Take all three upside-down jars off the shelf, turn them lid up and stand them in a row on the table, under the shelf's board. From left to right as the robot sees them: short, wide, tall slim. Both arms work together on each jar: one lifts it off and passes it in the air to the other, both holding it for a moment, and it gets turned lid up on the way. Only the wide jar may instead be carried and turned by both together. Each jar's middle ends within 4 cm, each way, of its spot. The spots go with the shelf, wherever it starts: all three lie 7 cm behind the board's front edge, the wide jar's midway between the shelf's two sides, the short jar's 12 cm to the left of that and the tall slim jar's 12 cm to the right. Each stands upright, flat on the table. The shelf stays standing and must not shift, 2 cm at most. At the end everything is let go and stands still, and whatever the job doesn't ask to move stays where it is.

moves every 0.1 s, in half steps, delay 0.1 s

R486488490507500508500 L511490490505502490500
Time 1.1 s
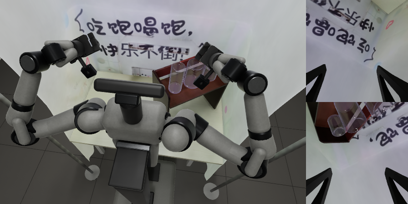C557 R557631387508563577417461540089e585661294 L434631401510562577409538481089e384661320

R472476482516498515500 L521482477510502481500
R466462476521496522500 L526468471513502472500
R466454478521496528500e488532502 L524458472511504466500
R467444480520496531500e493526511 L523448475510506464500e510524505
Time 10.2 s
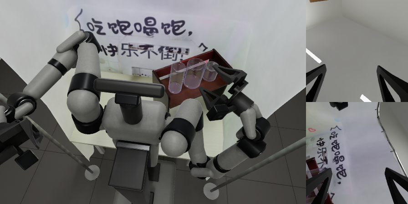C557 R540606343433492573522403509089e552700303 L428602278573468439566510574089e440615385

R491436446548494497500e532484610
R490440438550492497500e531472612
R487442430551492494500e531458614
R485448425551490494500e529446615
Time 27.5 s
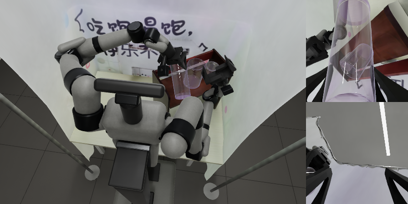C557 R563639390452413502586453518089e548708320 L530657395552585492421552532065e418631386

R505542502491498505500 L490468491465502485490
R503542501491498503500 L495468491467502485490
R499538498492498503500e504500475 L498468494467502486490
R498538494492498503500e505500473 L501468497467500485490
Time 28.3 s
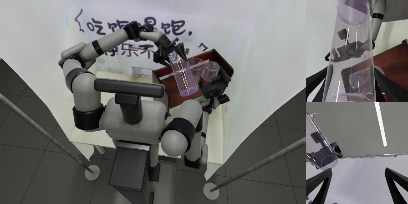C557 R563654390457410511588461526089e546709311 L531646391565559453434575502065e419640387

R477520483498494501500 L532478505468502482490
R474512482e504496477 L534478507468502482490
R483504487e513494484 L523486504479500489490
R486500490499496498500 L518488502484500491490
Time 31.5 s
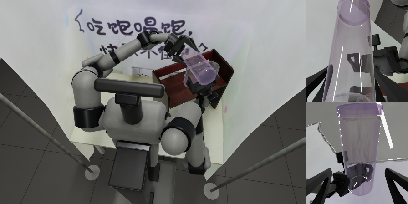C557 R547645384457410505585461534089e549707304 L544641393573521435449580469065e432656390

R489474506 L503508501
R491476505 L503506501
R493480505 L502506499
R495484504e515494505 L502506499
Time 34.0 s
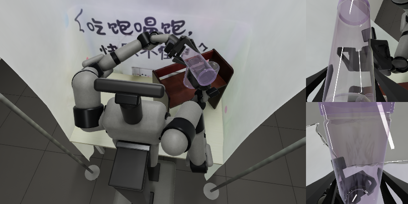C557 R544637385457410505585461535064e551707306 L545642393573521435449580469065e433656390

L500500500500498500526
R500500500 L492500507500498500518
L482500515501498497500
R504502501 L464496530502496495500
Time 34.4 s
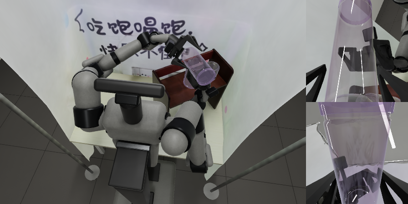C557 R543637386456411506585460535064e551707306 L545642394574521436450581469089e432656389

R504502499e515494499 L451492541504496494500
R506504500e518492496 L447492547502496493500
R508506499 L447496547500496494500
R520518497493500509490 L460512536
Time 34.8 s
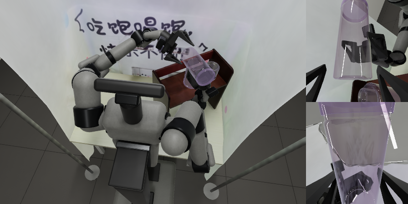C557 R543637385454411505584459535064e553706305 L536640400575518437454584470089e429657389

R528530494490502514490 L475522526497496499500
R537550491487506516490 L485532518494492500500
R545558488485512516490 L488540519491488503500
R533548492487510511490 L490530514494492502500
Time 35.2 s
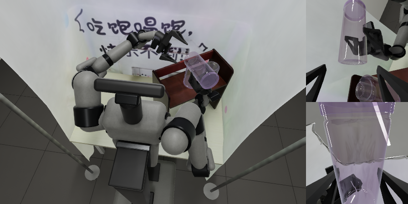C557 R548643384462408511588468536064e552706301 L532644406578515439457583465089e426660387

R530550493489512510490 L500522506492492503500e492520490
R533558492488516509490 L507518508491488503500e490518491
R537574491483518511490 L506518511491486503500
R525548493488512507490 L500512511494490502500
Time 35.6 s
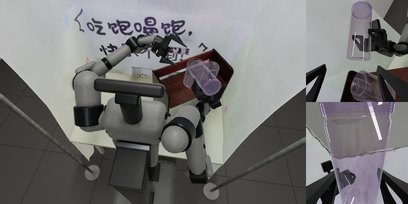C557 R554653383468408522592476531064e549706294 L533649407582513444458580458089e424663385

R523546492489512506490 L505508507494490502500
R528558490489516504490 L511510507491488503500
R534576488483520506490 L510512505489486504500
R522548490489514506490 L504510505493490505500
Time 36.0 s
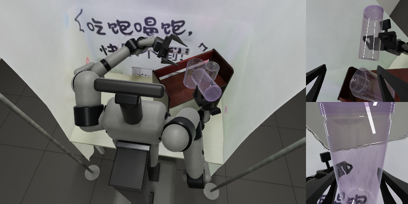C557 R558664382473409533595481525064e546705290 L535651409586511450461577450089e423664384

R517546489489514506490 L506508504495490504500
R523560487485516506490 L511506507491486503500
R529578485481520505490 L514508503489486504500
R519548489489514504490 L506508504493492505500
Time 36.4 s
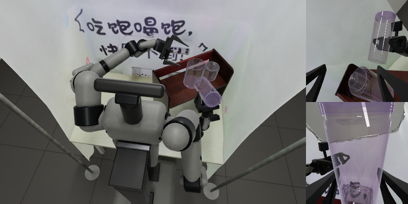C557 R562675380480412543597486518064e542705287 L537652410589510456463573443089e421664383

R515544488489512504490e466504489 L506506504493490505500
R518558485482516504490e458504485 L511504507491486505500
R520574484479518506490 L512506504491486505500
R519576487479516506490 L513504506489484506500
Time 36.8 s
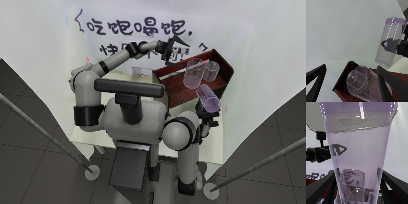C557 R565685378486416553599489509064e536706284 L539653410592510463466568435089e420663383

R521574488479516506490 L513502506489484506500
R516550490485512506490 L507500502492490503500
R514554493483512506490e468504499 L508500504491488503500
R516566496479514506490e463506503 L511504507488484507500
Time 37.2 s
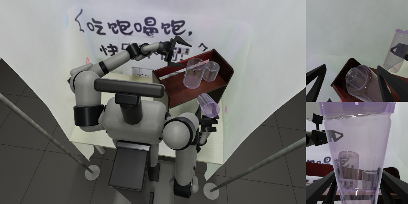C557 R568697376493424564600493503064e532706283 L542653411595510471471563428089e419663382

R516554496485510506490 L507502502493490505500
R510552503483508506490 L505498502492488503500
R509562514479508506490 L508500505488484507500
R512566515477508508490 L509500501488486507500
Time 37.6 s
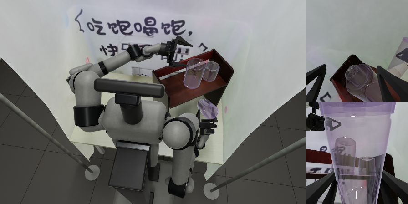C557 R569708377499432574600495498063e527707284 L544654412597512479476556421089e418662382

R512558526479508508490 L505498502489486506500e497500499
R510556539481506505490 L505502502488484507500e497502497
R508560546479506508490 L505500502487482505500
R509534524487504505490 L503500501492490503500
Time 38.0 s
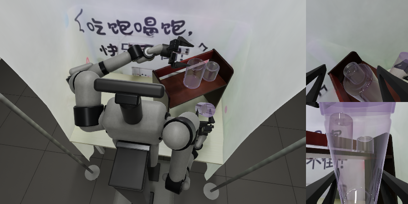C557 R570720384504445583600499495063e525708288 L546654413598514489483548414089e418661382

R508532527489504504490 L501502497492492503500
R511546541483504506490 L499502504489486504500
R509548548481504507490 L502500499489486506500
R512542549481506505490e486510537 L498502501488486507500
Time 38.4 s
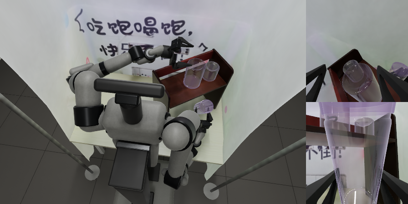C557 R571729392506455589600502494063e524710293 L547654413599516496490542410089e418661382

R515544552481506505490e487510541 L497504499488486507500
R511530536489504504490 L497502499493490505500
R512528538489504504490 L495504498492490503500
R513540548481506505490 L493506498489488504500
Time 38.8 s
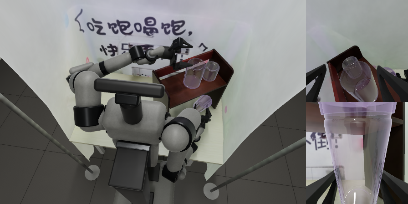C557 R573736401509465593600503492063e522711299 L547655414598519504497535406089e418661383

R507526538488504502490 L495506498491492505500
R511520536490506502490 L489510500491490505500
R515536548482506502490 L487512498489486506500
R513532553482506502490 L486512497489488506500
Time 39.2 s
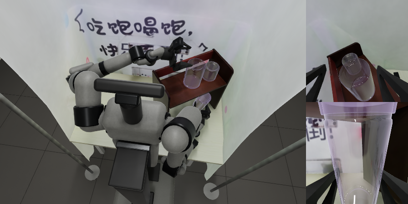C557 R574742410511477597599503489063e523712305 L546656414597522510503528404089e417660382

R520526554484508502490 L480520499485486506500e486490497
R523534556479510501490 L472526500483482506500e480490492
R519536559479508501490 L470530500486482509500
R517526545485510501490 L468536499486482507500
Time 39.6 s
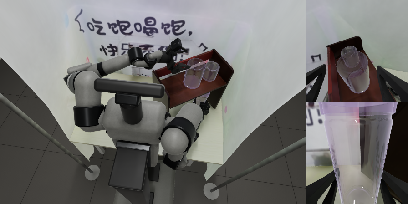C557 R577749422515491598599502485063e525713313 L542660413595527518513519403089e415660381

R515522529490510502490 L467546497485484506500
R513522517492510501490 L469550496485486506500
R510522511492508501490 L474540499487488505500
R507512506496506501490 L484522497492494503500e487490494
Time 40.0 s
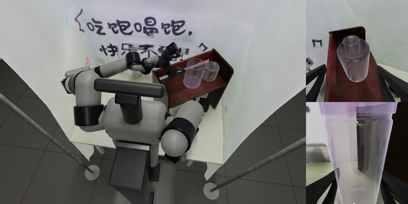C557 R579753428521498598598501479063e526712319 L537667413591532525523510403089e413662379

R505508502e490498512 L490520497496496501500e490488495
R504510499498506501490 L494518500498496501500
R499510498 L492518503496494501500
R497506499 L492520503496494499500
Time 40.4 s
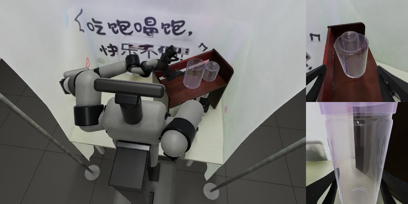C557 R580755429523500597597501477063e525712321 L536670412591533526525507403089e411662378

R499508498500504500490 L494520502
R499506498 L494520500496496501500
R500504500500504500490 L492518503496496501500
L492514503
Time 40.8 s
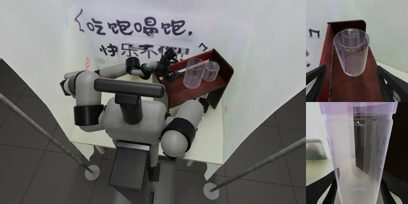C557 R580757428525501597597501475063e525712322 L535673412590533527527504404089e411664377

L494512502
L496506501
L496504501
L496504501
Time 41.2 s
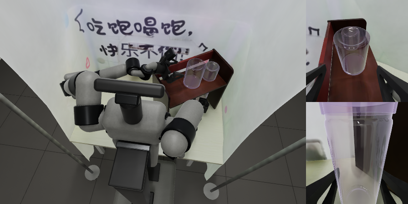C557 R580757429525501597597501475063e524712322 L535674411590534527528503404089e411665376

L496504501
L498502501
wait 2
R500504500
R500508500
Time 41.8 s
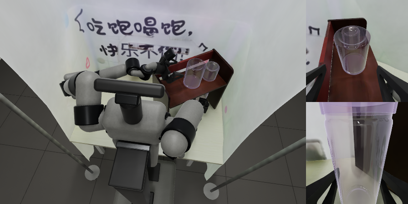C557 R580757429526501597597501474063e524712323 L535675412590534527528503404089e411664376

R502510499
R504508499
R504510499
R503514497
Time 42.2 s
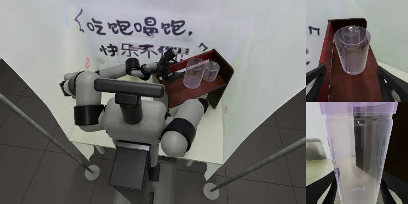C557 R580758429526500597597501474063e525712324 L535675412590534527528503404089e411664376

R502518495
R500500500500500500490
R500500500
hold
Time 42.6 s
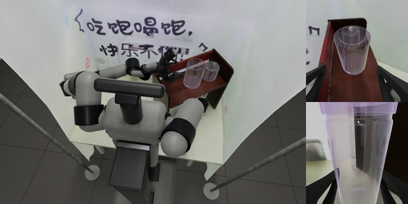C557 R580758430526498597597501474063e526711326 L535675412590534527528503404089e411664376

R499506498
R499506498
R499506498
R501504497498500501527
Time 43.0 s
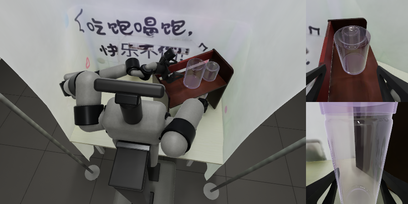C557 R580758430526499597597501474063e526711326 L535675412590534527528503404089e411664376

R499502498498500501527
R501498491500498500518 L508506504497498499500
R502496482 L515512505497496497500
R499500468498494501500 L528520507496496495500
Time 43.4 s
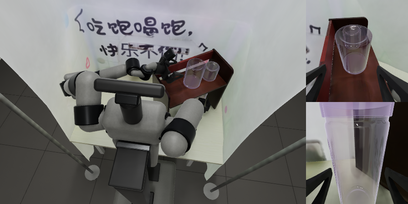C557 R580757429526498597597500474089e526711324 L535676413589535529530502405089e412665376

R496502461497492503500 L539520507497496492500
R494502455496492501500 L545518511499494492500
R492502454498490501500 L548514510499494492500
R491502448499490503500 L548508508498494494500
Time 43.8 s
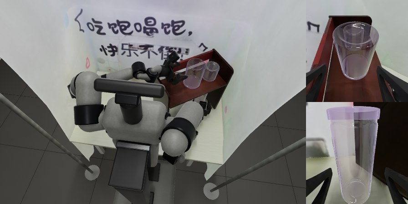C557 R579757422521500598598500479089e524712317 L541681415589532532534500406089e418671377

R493504445500490500500 L543508506499496496500e550542497
R494504460500494500500 L528510500e537542491
R496500465502496499500 L521512499496500501500
R495490470506494498500 L519508506
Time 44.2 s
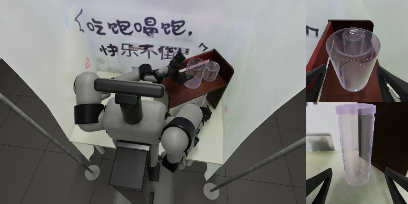C557 R577758413516501599599501484089e523713309 L548683416589531535537500407089e426678377

R497492469506494498500 L522494507499498498500
R499496473 L519494506e531528491
R500496483 L512496504e527532486
R500490487504498499500 L511496500497502499500
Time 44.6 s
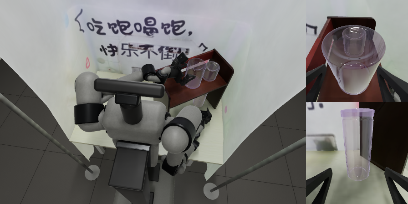C557 R576758408513499599599501487089e523712305 L551685418587532536538500408089e430680376

R498486488506496498500 L511494502
R498488484506496498500 L511490507e523518492
R498490484506498498500 L511494507e526524488
R498490484506498500500 L512496504
